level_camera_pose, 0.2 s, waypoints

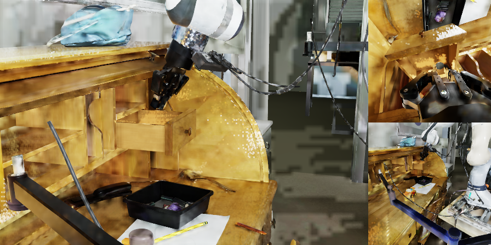R -65 197 1178, -42 90 12, -52 -13 -84, 23. Camera 468, 0 21 98, 100 0 0
R484549544458590512448487416023

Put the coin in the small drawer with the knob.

R479557550456589515447488416000
